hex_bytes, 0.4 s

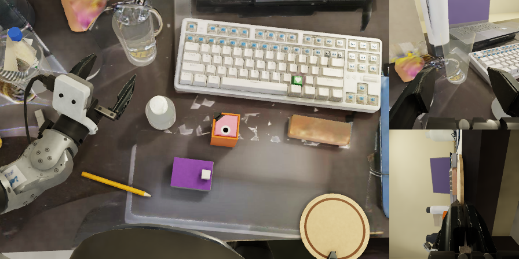R 226 727 -48, 16 -1 99, 0 100 1, 4. L -131 631 245, 46 15 88, 89 -1 -46, 69. Camera 729, 0 97 23, 100 0 0

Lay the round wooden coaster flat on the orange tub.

73C57D8AF7F86E87FAFFF8008008008008008001F2
